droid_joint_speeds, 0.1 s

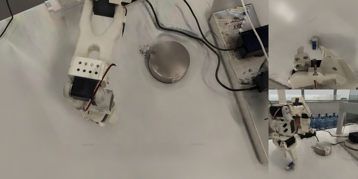R joints 37 54 -54 94 74, 220 -153 47, -3 2 -100, -82 -57 1, 38. Camera 355 -151 663, -23 11 -97, 43 90 0

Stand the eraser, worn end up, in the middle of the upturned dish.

[0.01, 0.22, -0.02, -0.10, -0.01, 0.67]
